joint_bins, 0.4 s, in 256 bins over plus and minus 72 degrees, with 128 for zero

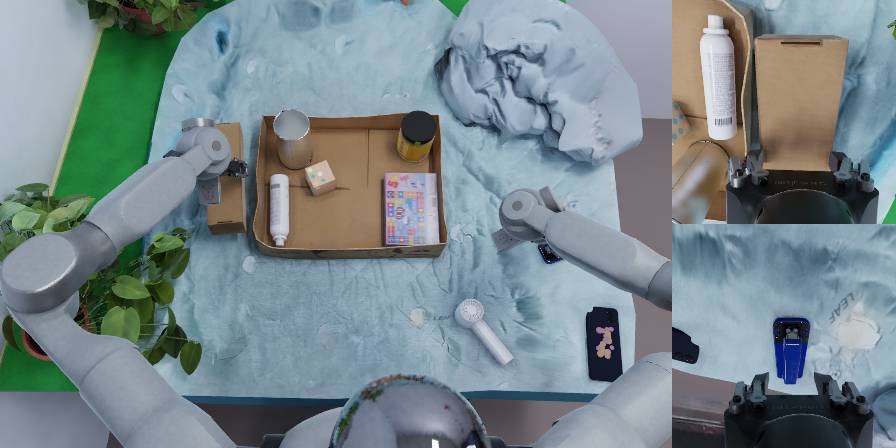R joints 20 38 -86 95 -31 -34 -78, 492 -444 96, 19 -54 -82, 95 32 0, 54. L joints -22 -39 79 -79 42 -37 46, 630 316 119, 33 4 -94, -10 100 0, 72. Camera 4 60 1302, 40 0 -92, 1 -100 0

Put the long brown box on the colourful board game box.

128 128 128 128 128 128 128 134 111 123 128 120 107 127 147 168
